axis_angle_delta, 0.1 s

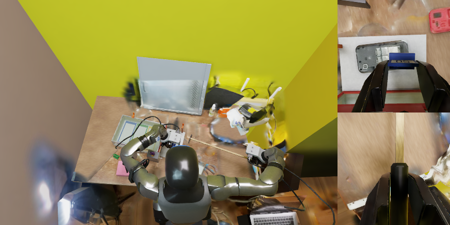R 159 -373 111, 15 31 -94, 90 -44 0, 18. L 264 36 91, -14 -41 -90, -95 31 0, 33. Camera -143 41 1156, 50 1 -87, -3 -100 -2

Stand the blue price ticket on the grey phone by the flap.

right position: 0.0 0.0 0.0; rotation: -0.25 -0.82 -0.51 0.1; gripper: 0.0
left position: 1.6 -0.5 0.4; rotation: 0.15 -0.11 0.98 5.4; gripper: 0.0
